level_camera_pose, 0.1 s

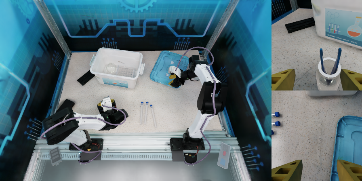R 228 827 547, -68 72 15, 20 -1 98, 40. L -196 867 409, -35 28 89, 94 4 35, 54. Camera 959, 0 87 50, 100 0 0
R557707387432572515520499598040 L451717352465528589594504535054

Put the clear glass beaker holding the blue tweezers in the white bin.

L453710347466532588594506534054
